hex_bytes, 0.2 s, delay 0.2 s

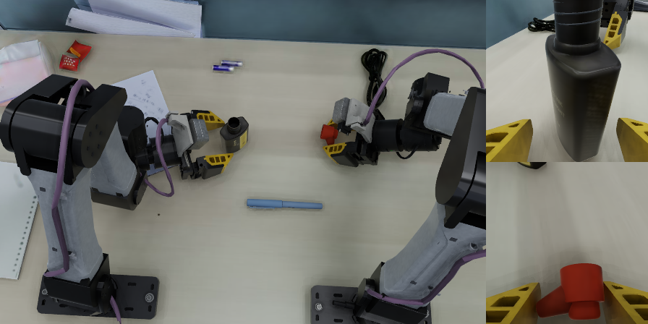R 170 782 288, -79 58 18, 23 1 97, 43. L -38 763 275, 95 19 26, 26 -1 -97, 61. Camera 796, 0 96 29, 100 0 0

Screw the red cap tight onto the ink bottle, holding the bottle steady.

8C57E47DF7C27A0953A74800800800800800800997
